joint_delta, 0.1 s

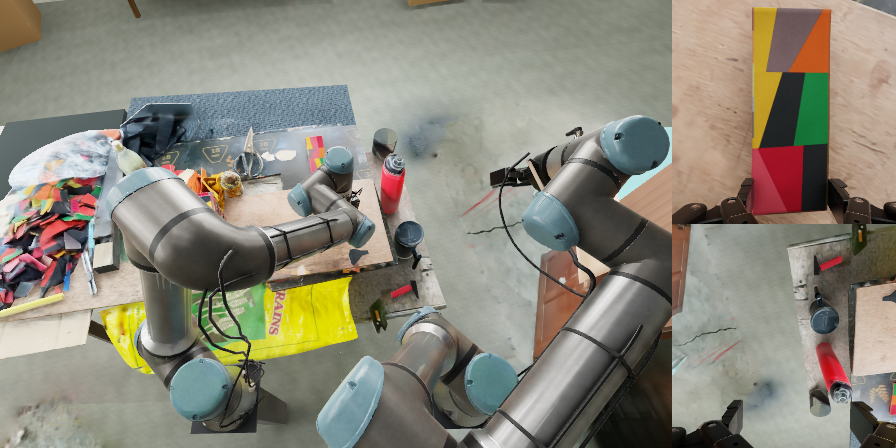R joints 44 -127 111 -94 -71 -41, 371 -366 424, 46 0 -89, 1 100 1, 87. L joints 46 -67 107 -129 -90 108, 498 10 50, -1 1 -100, 46 -89 -1, 63. Camera -83 24 1046, 50 -1 -86, -2 -100 0

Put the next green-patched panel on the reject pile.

R500500500500500500501 L500487494517500500494
